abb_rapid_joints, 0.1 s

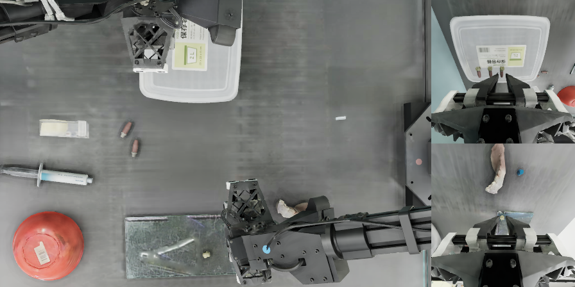R joints 15 20 20 0 51 -170, -107 -96 27, 0 -1 -100, -99 -10 0, 13. L joints 26 25 -4 -3 64 29, 195 35 99, -1 -10 -99, -100 4 1, 17. Camera 16 12 859, 1 -8 -100, 0 -100 8
T_ROB_R: MoveAbsJ [15.1,19.7,19.9,0.4,50.8,-170.1], vmax, fine, tool0;
T_ROB_R: g_MoveTo 13.2;
T_ROB_L: MoveAbsJ [25.6,24.7,-3.5,-3.1,64.0,29.1], vmax, fine, tool0;
T_ROB_L: g_MoveTo 17.4;

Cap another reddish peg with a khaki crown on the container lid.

T_ROB_R: MoveAbsJ [11.4,11.0,19.1,0.3,59.2,-169.8], vmax, fine, tool0;
T_ROB_R: g_MoveTo 0.0;
T_ROB_L: MoveAbsJ [25.4,22.5,-4.9,-3.1,66.4,29.7], vmax, fine, tool0;
T_ROB_L: g_MoveTo 18.2;
